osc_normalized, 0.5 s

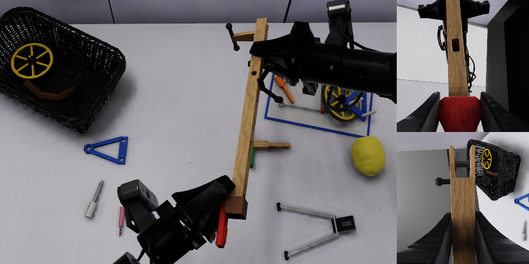R 433 -77 309, 37 87 -32, -13 -29 -95, 18. L 211 -19 322, 60 -78 18, 5 26 96, 35. Camera 28 14 931, 40 0 -92, 1 -100 0

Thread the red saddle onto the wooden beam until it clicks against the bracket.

[-0.003, 0.005, 0.001, 0.002, -0.001, -0.001, 1.00, 0.000, -0.005, 0.009, 0.003, 0.001, -0.002, 1.00]
